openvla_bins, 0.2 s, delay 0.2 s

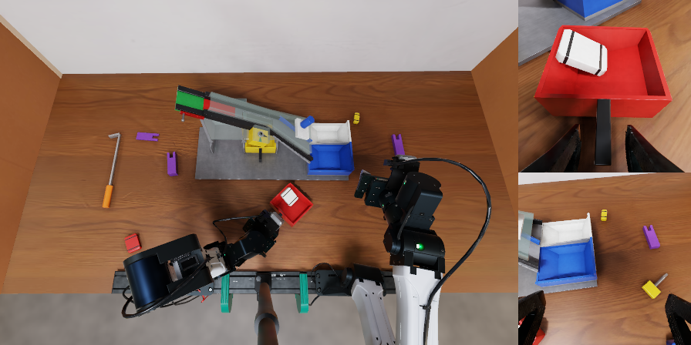R 310 13 685, 14 -50 86, 98 17 -6, 96. L 49 152 854, 62 -39 68, 70 68 -24, 36. Camera 891, -1 -32 -95

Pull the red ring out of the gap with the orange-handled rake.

128 128 128 128 128 128 255 114 121 110 127 118 125 109
